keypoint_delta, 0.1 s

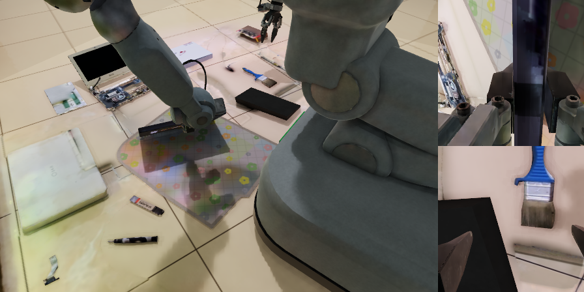R 213 585 1213, -18 95 -25, 66 30 69, 77. L -120 644 740, -22 72 66, 24 70 -68, 17. Camera 775, 0 72 70, 100 0 0

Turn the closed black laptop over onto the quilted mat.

R500500500497499497503501503 L514534468488465536497484509
